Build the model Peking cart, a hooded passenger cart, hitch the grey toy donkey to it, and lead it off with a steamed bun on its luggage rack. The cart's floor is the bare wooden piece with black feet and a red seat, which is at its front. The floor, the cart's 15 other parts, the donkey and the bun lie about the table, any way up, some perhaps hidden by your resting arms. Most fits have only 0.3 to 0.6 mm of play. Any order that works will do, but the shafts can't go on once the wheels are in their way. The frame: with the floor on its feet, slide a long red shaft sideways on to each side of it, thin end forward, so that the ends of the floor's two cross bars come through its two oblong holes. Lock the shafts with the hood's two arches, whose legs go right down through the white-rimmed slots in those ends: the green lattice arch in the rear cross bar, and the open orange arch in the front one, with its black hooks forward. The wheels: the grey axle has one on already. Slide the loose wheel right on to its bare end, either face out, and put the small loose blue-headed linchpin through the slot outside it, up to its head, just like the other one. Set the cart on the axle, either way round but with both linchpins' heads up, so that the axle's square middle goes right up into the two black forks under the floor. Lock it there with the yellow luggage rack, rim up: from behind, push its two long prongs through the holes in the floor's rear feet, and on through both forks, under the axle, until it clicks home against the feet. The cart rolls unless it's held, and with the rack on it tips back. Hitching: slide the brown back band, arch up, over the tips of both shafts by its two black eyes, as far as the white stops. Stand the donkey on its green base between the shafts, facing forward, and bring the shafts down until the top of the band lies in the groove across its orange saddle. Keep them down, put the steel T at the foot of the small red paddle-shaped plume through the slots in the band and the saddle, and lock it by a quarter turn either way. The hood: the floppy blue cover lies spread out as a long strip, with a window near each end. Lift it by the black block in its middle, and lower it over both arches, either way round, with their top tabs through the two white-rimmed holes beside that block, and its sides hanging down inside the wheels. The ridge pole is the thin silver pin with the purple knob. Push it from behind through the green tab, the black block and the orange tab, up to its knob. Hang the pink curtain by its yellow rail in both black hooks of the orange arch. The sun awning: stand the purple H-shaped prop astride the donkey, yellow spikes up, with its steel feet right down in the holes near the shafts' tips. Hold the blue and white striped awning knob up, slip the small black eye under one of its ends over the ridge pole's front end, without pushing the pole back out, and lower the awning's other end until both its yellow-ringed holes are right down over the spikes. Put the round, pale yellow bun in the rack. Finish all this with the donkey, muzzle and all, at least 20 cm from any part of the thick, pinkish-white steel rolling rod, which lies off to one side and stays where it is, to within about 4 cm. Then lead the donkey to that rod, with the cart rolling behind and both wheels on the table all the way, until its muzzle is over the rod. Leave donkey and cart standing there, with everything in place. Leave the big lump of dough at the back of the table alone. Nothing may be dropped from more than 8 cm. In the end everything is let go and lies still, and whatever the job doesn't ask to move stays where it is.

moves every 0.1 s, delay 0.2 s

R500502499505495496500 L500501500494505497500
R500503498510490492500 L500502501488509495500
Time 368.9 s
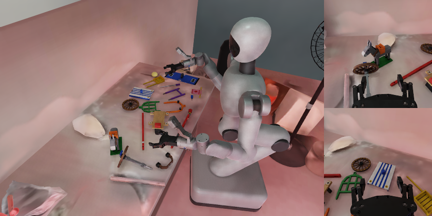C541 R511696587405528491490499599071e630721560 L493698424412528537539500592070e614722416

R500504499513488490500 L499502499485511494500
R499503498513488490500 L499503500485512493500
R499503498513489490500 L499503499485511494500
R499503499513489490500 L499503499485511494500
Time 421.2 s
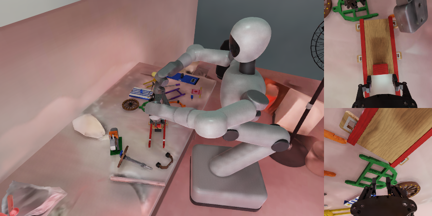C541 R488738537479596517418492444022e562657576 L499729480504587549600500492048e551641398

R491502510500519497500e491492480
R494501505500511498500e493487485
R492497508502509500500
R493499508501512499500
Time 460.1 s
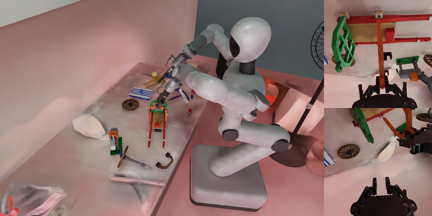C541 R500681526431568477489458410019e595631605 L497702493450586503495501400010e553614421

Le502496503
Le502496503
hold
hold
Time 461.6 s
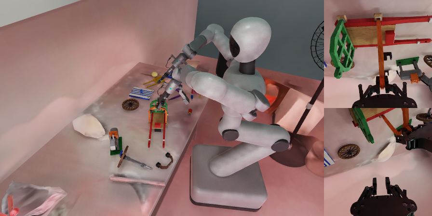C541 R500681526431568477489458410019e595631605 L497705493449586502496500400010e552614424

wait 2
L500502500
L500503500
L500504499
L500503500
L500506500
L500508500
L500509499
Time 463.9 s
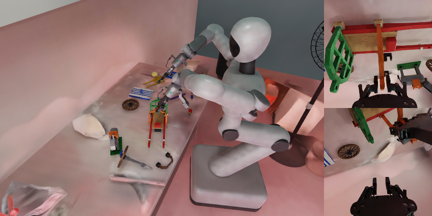C541 R500681526431568477489458410019e595631605 L498712493450586502495500400018e550617425

hold
L500497500
L502495500
L503492500
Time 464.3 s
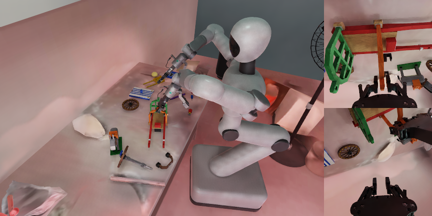C541 R500681526431568477489458410019e595631605 L498712492450587502495500400018e550617425

L505490500
L506487500
L507485500
L509483500
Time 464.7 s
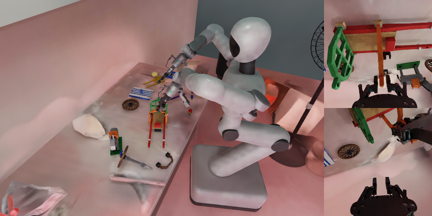C541 R500681526431568477489458410019e595631605 L499709492450587502496500400018e552615424

L510482501
L506488501
L502495501
hold
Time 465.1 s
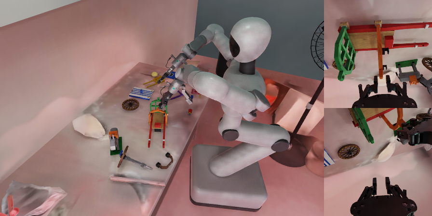C541 R500681526431568477489458410019e595631605 L502703492450587502496500400018e553613422

hold
R510508509501500497540 L500498499504499499540
R520515518502500494540 L500496497509497497540
R524518523502500493539 L499496497511496495540
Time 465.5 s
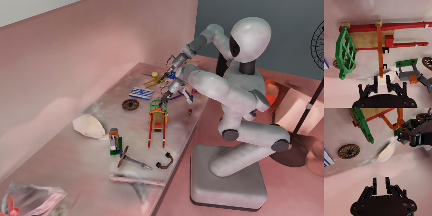C541 R501682527432569477489459409031e597632606 L502703492450587504496502400029e554613421

R515511514501500496521 L500498498507498497522
R515511514501501495509 L500498498507498497510
R521515519502500494500 L500497498509497496500
R524518523503500493500 L500496497510496495500
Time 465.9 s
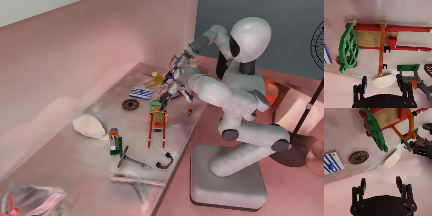C541 R509688534438575478486462409069e603635610 L502702491455588513500514401070e555614413

R515511515502501496500 L501498499506497497500
R515511513501500496500 L500498499507497497500
R521515518502500494500 L500497499509497496500
R524518523502500493500 L499496497510496495500
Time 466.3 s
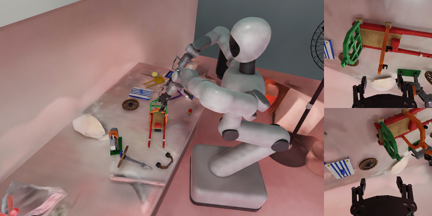C541 R517694541444580480484466407069e610638612 L502701491459589520506525403070e556617407

R515511514501500496500 L500498499507498497500
R515511515501501496500 L500498498507498497500
R521515518502500494500 L500497498509497496500
R525518522502500493500 L499496497510496496500
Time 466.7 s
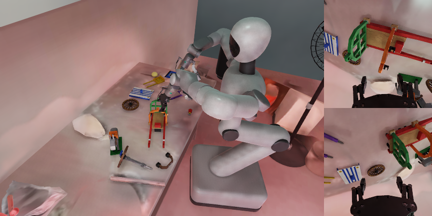C541 R524699547450585482482470406069e617641614 L502700490463588529512536407070e557620401

R516511514501500495500 L500498498507498497500
R516512514502501495500 L501498498507498497500e503513487
R521516518502500494500 L500497499509497496500
R525519521502500493500 L500497498510496495500
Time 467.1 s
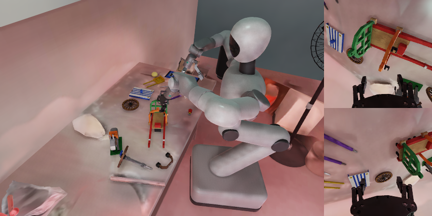C541 R532705554458589485479474406069e623645615 L502699489466586538518545413070e559623396

R515512514501501495500 L500498498507497497500
R516512513501500495500 L498497497507497497500
R521516519502500494500 L500496498509497496500
R525520522502500493500 L498496497510496496500
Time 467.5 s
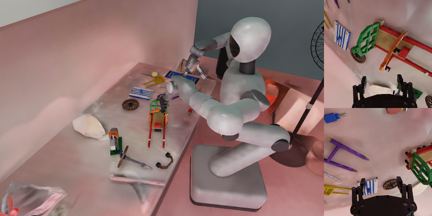C541 R540711561465593487479478405069e629648615 L502698488469583546524554419070e561627391

R516513513501500495500 L499498498507497497500
R516512514501501495500 L499498498507498497500
R521515519502500494500 L499496498509497496500
R525519522502500493500 L498496496510496495500
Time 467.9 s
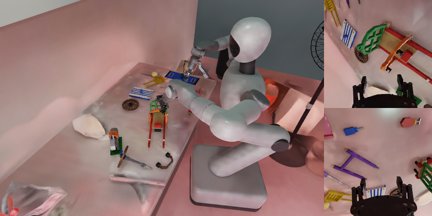C541 R548716567472595489477482404069e636652614 L502697488471579554530561427070e563631386

R516513514501501495500 L498497497507497497500
R516513514502501495500e510497498 L498497497507497497500
R522516518502500493500e513495497 L499496498509496496500
R527520522502500492500 L498496496510496496500
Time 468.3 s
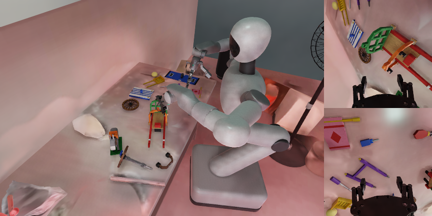C541 R555722574479598492477487404069e641653613 L502696487473574562537568436070e565634383

R517513515501501495500 L499498497506498498500e505512492
R516512514501501495500 L498498497507497497500e505512493
R522516519502500494500 L499497498509496496500
R526519523503500493500 L498496496510496495500
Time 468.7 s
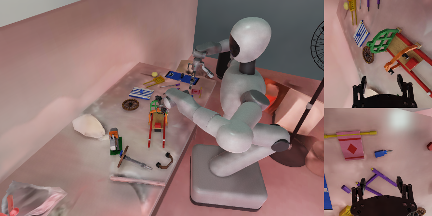C541 R564728581488599494476491403069e646653612 L501694486474567569543572446070e568637380

R517512513501501495500e506492498 L499497497507498497500
R516512513501501495500e503490499 L498498497506497497500
R519514517502500494500 L498497498507497497500
R520514516502500494500 L498497497508497497500
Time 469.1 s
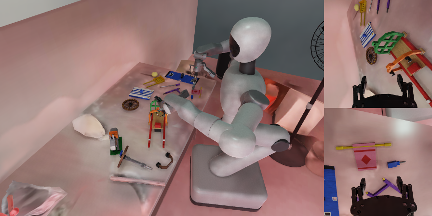C541 R571734587495600497476496403069e649652611 L501693485474561575549575456070e570641377

R516511512501500495500 L498498497506497497500
R512509510501501496500 L499499498504498498500
R506505506 L499496497509497496500
R503502502e500492500 L498494495515495494500
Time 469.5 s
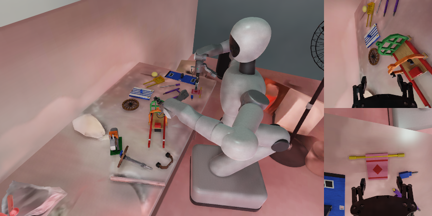C541 R578738593502600499476499403069e650650611 L501692485474555579554576465070e572643375

Re499491500 L497495493516493493500
L498496493515493493500
L499498496509496496500
L500499497508497496500e505511496
